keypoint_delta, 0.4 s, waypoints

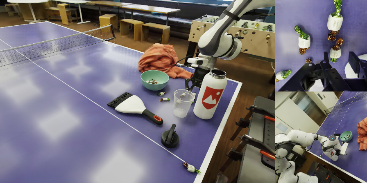R 310 479 621, -20 93 -31, 83 -1 -56, 41. Camera 506, 1 58 81, 100 -2 0

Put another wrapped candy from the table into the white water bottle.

R496510501497500505504500499
